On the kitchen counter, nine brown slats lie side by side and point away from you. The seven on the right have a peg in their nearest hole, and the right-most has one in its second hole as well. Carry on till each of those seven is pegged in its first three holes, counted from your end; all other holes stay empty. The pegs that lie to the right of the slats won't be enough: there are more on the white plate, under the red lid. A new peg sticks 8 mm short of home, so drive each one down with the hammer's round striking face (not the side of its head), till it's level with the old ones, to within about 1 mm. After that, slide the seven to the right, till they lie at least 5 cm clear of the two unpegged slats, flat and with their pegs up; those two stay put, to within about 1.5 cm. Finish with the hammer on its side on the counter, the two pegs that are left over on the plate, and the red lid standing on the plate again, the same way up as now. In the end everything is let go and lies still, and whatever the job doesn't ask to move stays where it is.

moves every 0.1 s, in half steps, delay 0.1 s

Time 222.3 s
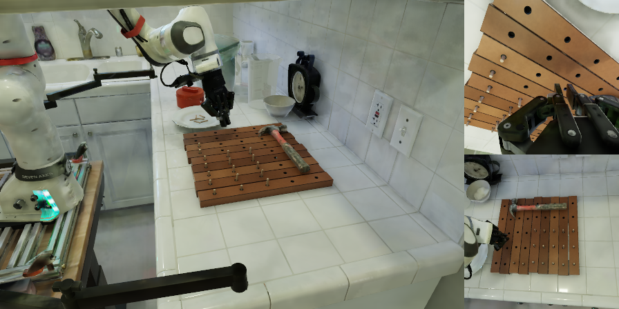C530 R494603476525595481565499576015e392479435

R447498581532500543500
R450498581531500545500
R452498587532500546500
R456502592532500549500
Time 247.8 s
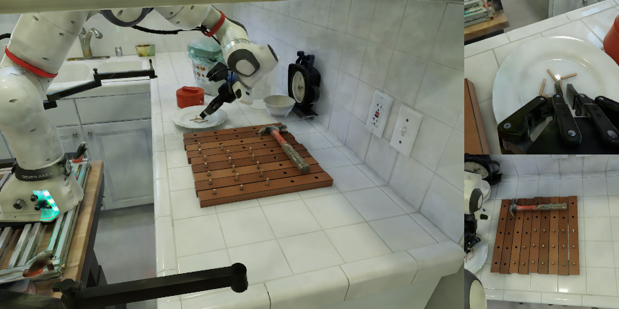C530 R470616520429569513519501598015e432509451

R491512502
R491514502
R493512501
R494510502
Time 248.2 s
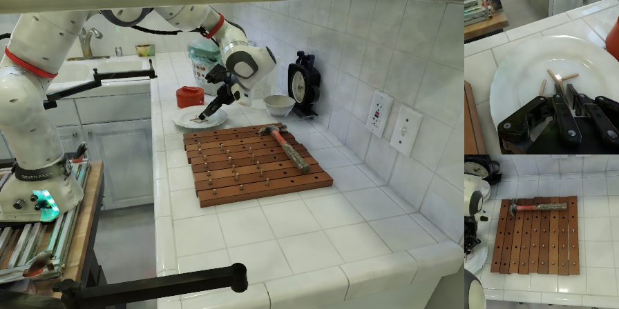C530 R469617520429569513519501598015e432509452

R497506503
R498504501
hold
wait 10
R498504501500500500486
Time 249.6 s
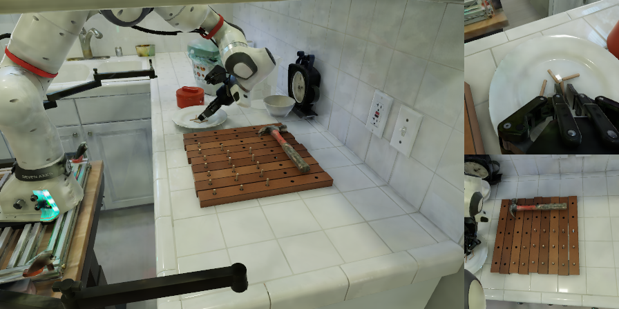C530 R469618520429569513519501598015e432509452

R498504501500500500486
R500502500500500500489
R500502497
R500502497
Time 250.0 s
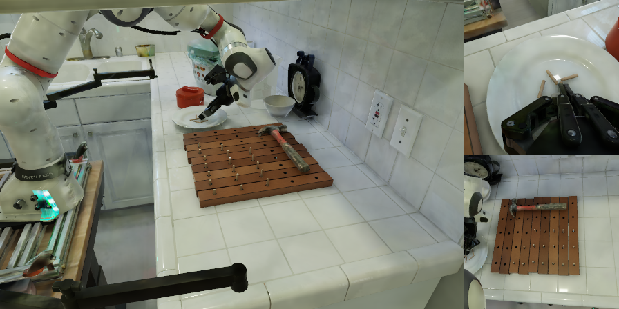C530 R468618521429569514519501598004e431508452

R500502497
R500490497
R500480497
R497450484495502491497
R495420471491504482497
R491398448485508468497
R490382426477512459497
R485404407474514452497
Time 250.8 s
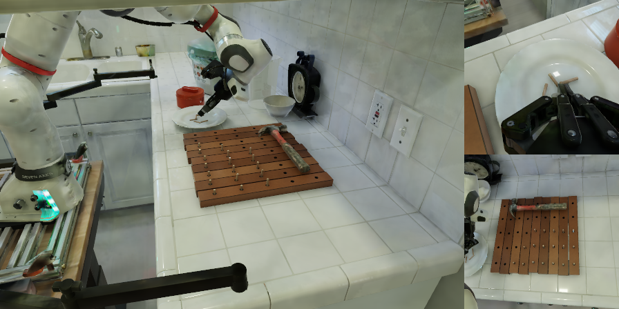C530 R468612518435575513521501598004e426502449

R477430398471514449497
R472456394471514449497
R470472393471516449497
R476476396473516450497
